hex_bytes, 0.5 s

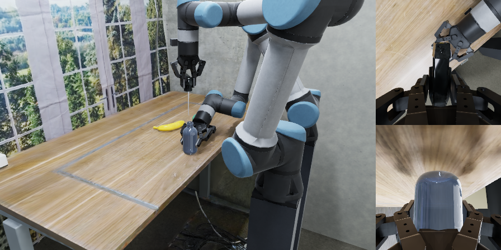R 8 494 1088, -41 48 -78, 88 -1 -47, 59. L 0 235 1068, 0 100 6, 94 -2 33, 30. Camera 541, 0 36 93, 100 0 0

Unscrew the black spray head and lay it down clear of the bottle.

7C378978183B9B58A5C768576B986479392F820FFC
